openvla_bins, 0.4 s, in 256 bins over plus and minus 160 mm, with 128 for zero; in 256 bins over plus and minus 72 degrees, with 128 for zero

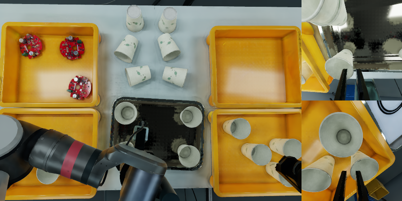R 451 238 598, 6 16 99, 71 69 -15, 18. L -55 183 586, -16 7 99, 97 18 14, 17. Camera 691, 3 -7 -100

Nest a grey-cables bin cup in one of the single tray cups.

129 129 134 128 128 127 10 88 126 111 126 135 142 103
